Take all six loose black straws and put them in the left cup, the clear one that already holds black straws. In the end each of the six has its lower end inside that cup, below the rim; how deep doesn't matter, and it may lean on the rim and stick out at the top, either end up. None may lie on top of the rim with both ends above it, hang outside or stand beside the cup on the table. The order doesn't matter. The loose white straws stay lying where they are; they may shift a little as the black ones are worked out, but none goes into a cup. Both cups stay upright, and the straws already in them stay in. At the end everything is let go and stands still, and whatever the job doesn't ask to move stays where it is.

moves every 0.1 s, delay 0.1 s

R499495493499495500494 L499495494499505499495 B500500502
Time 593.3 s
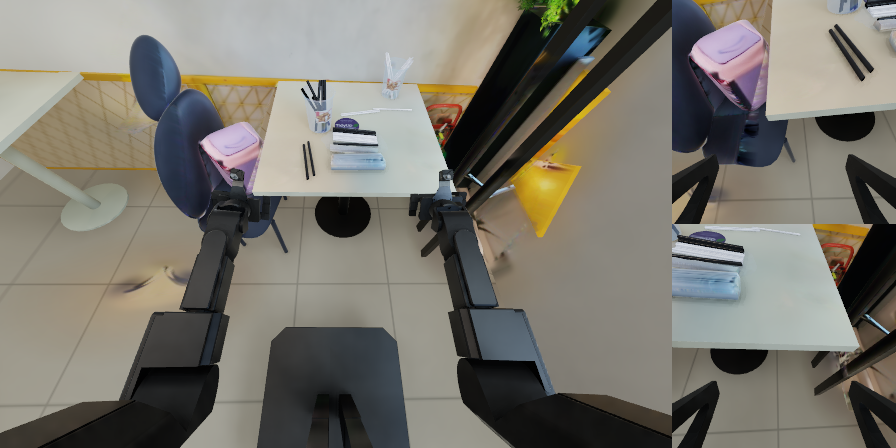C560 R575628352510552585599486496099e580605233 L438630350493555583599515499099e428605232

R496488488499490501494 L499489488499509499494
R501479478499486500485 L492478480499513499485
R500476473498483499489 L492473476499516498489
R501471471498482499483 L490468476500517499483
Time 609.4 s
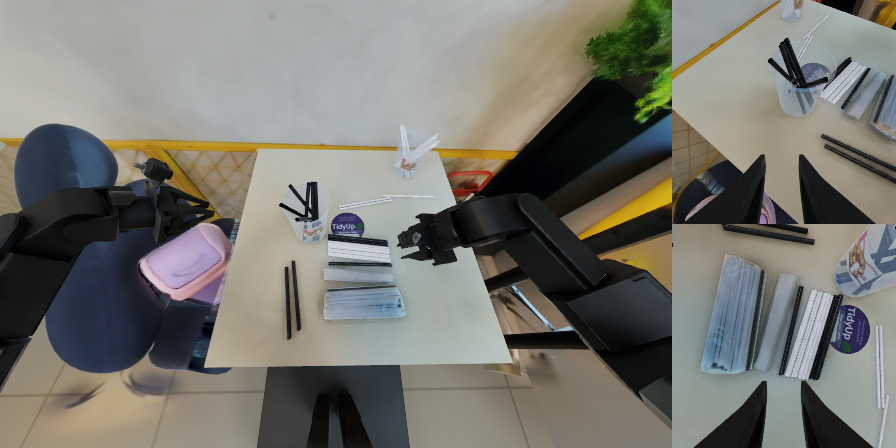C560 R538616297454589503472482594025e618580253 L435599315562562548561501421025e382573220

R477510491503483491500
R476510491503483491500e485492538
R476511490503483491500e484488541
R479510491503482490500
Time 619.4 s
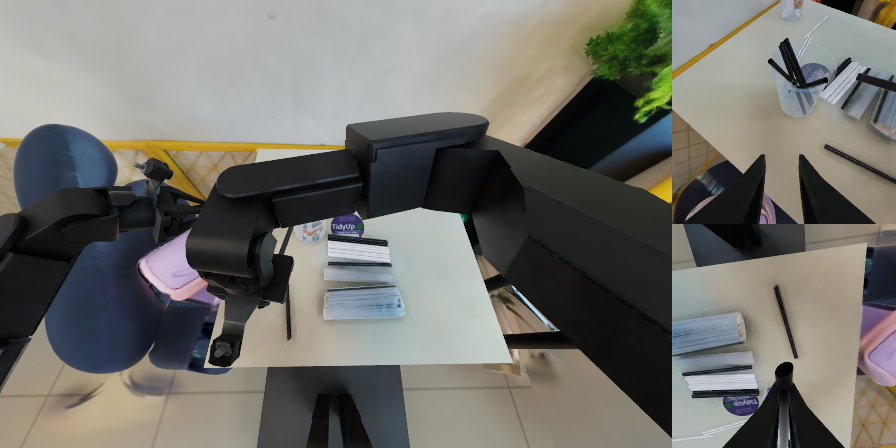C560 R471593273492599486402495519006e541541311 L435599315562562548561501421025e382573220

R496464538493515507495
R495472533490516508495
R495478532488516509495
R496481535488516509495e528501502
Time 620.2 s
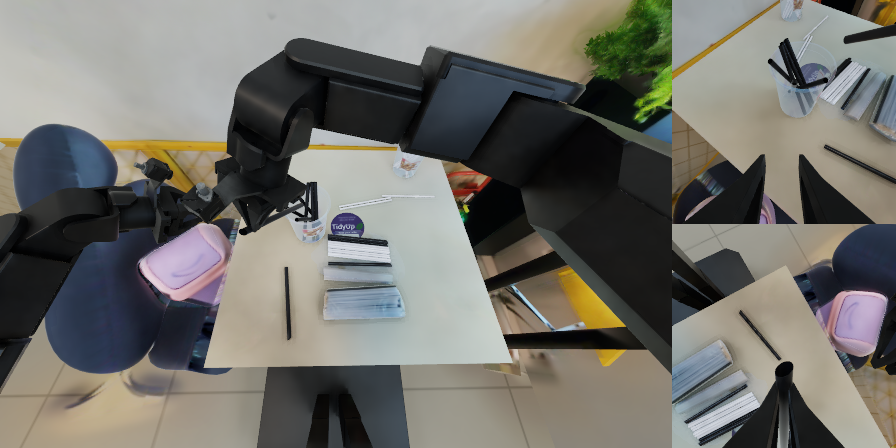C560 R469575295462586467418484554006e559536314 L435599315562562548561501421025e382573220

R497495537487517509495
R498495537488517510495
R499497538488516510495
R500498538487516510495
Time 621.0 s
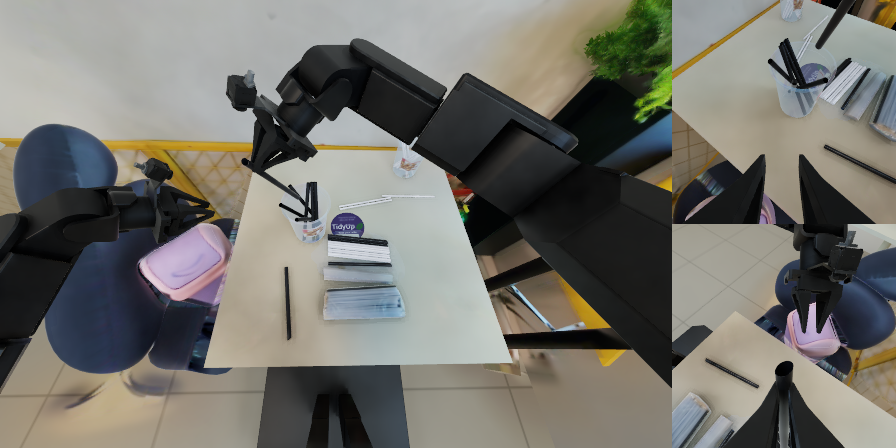C560 R466569320428559464448489585006e567548310 L435599315562562548561501421025e382573220

R502503524493510504495
R501500522492510506495
R500499525491511506495
R501503515494506504495
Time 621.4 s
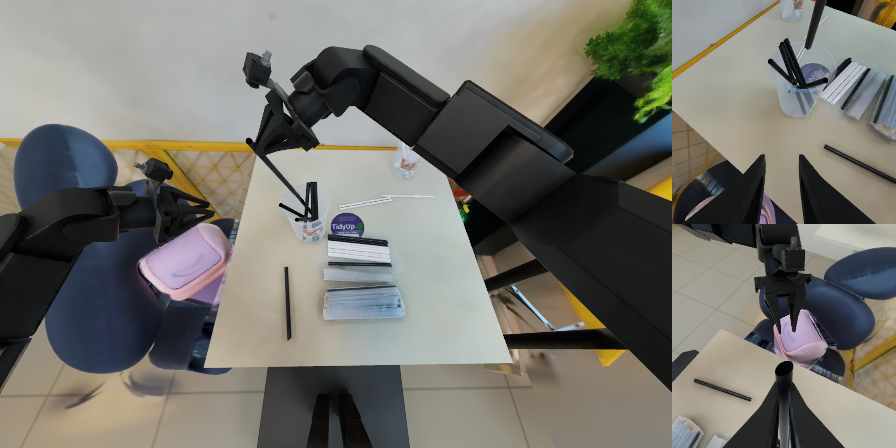C560 R466568328420551468459493591006e568550309 L435599315562562548561501421025e382573220

R501504512495505503495
R500501512495506504495
R500502512495505503495
R500503511495505503495
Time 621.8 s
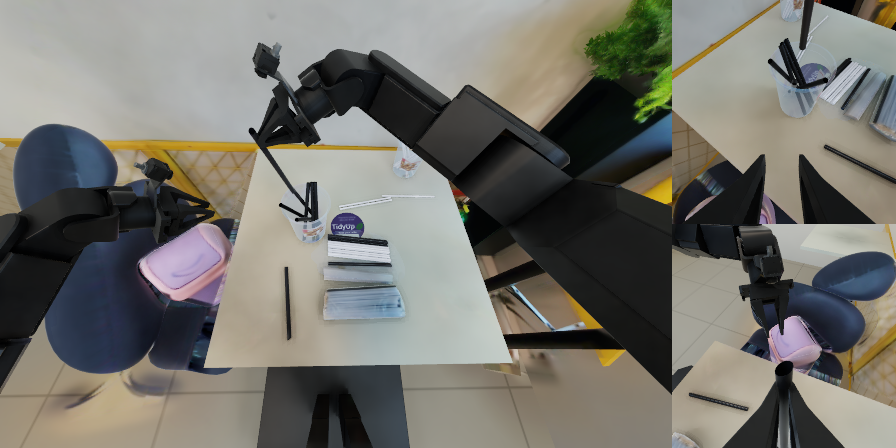C560 R466568332417547471465496593006e568552309 L435599315562562548561501421025e382573220

R499502511495505503495
R500501510496504503495
R500503510496504503495
R500502508496504502495
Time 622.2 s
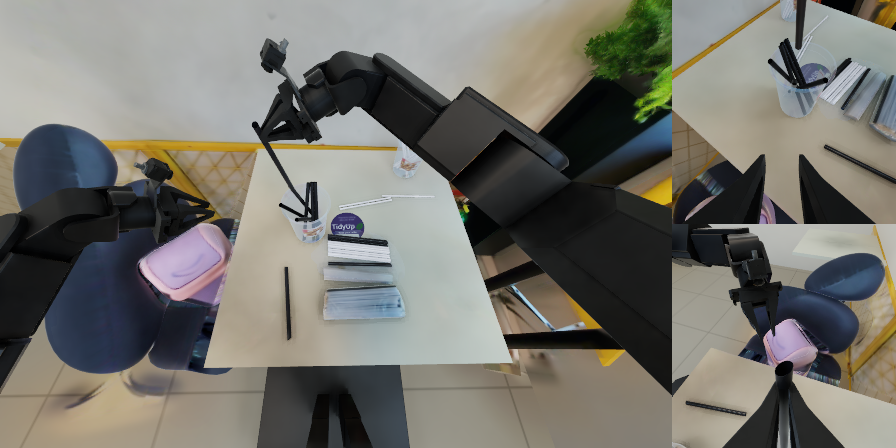C560 R467567335414542473469498595006e568553308 L435599315562562548561501421025e382573220

R499504504497503501495
R499504502
R499504501
R499503501
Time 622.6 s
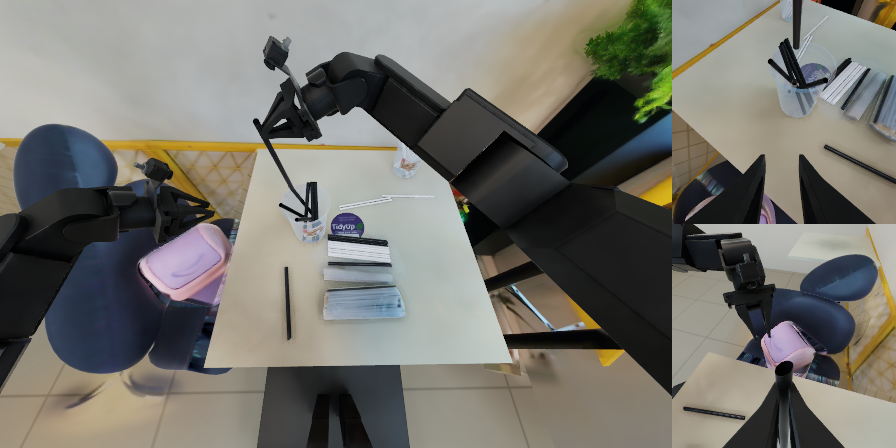C560 R467567336413542474471499596006e568553308 L435599315562562548561501421025e382573220

R499503501
R499503501
R499503501
hold
hold
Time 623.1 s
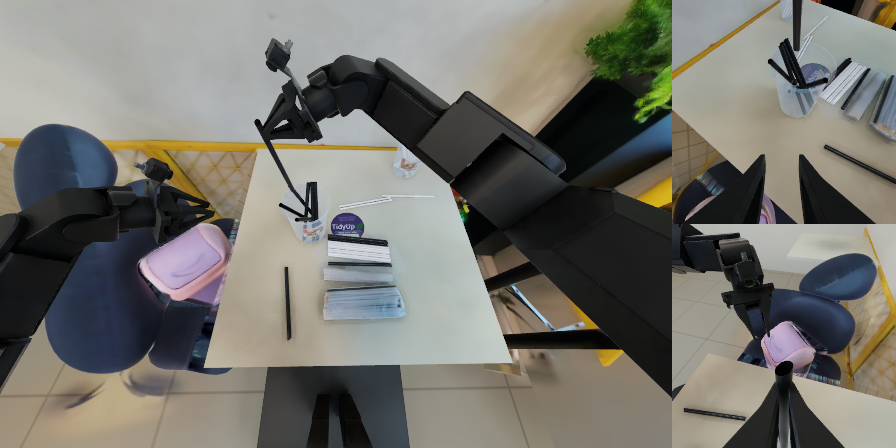C560 R467568337413541474472501596006e568554308 L435599315562562548561501421025e382573220

hold
hold
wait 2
R503513500
R505525501
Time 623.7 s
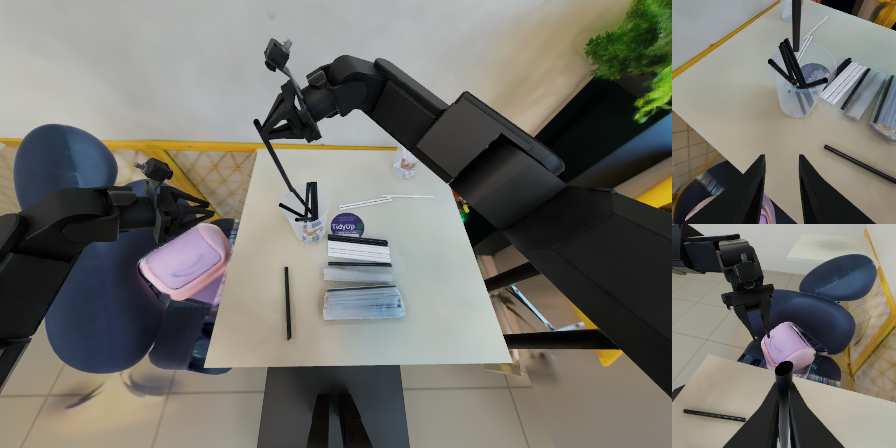C560 R467570337413541474472499596006e568556307 L435599315562562548561501421025e382573220

R506536502
R506539503
R504534503
R503533503
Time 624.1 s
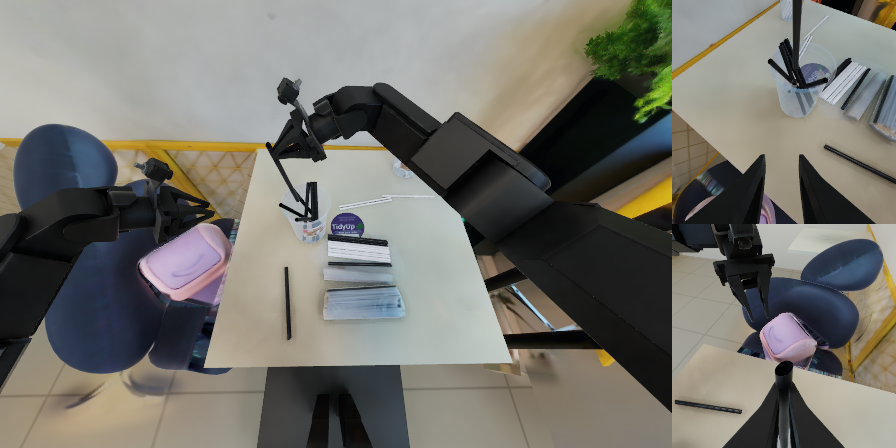C560 R469584337413542474472500596006e567561305 L435599315562562548561501421025e382573220

R502534503
R501533503
R500534503
R499534503e490495504
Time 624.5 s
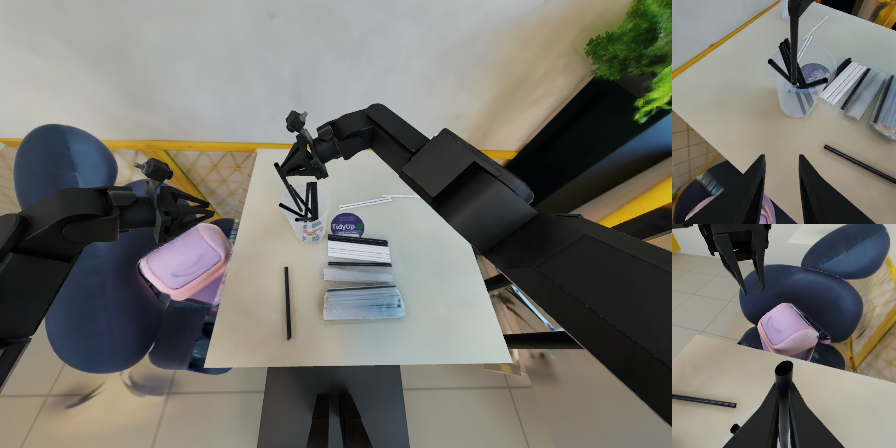C560 R469598338411539475473499596006e563565303 L435599315562562548561501421025e382573220

R499531502e489491506
R503526500501498496495
R502515505
R500511507502499498495
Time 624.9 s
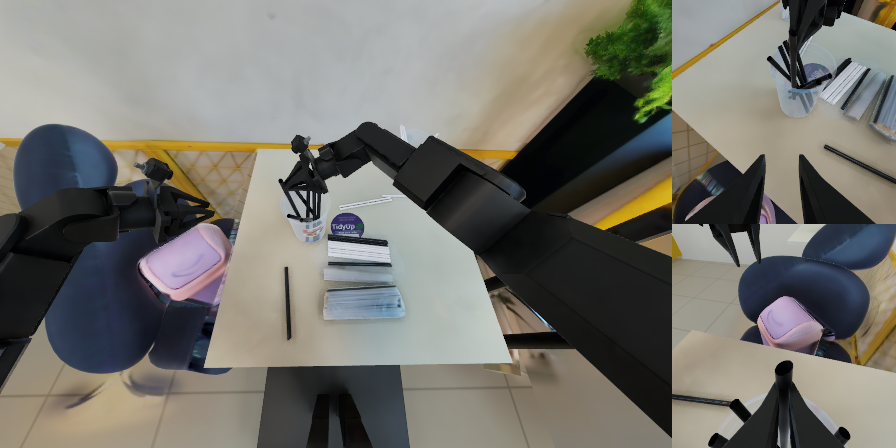C560 R469608338412539474472501596006e560564304 L435599315562562548561501421025e382573220

R500513505
R500512504
R502509504
R502506505
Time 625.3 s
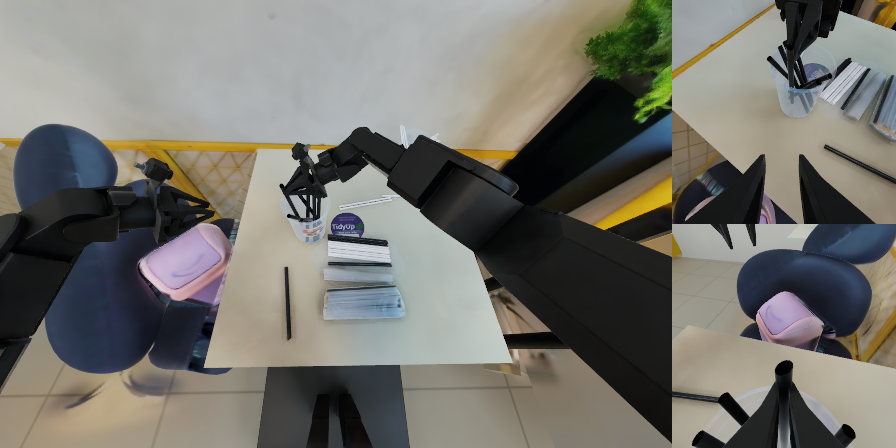C560 R469614338412539474472502596006e557562305 L435599315562562548561501421025e382573220

R501505505
R500505505
R501505505
R502504505
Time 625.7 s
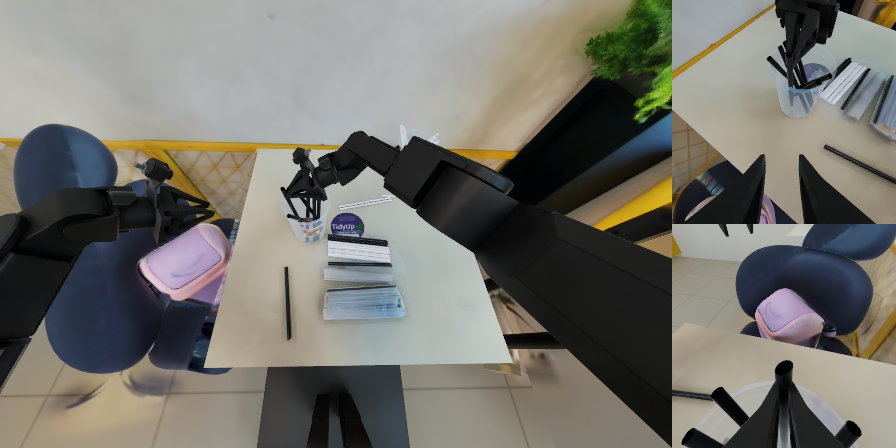C560 R468616338412539473472502596006e555562305 L435599315562562548561501421025e382573220

R502501505
R502498505
R501496504
R501496504
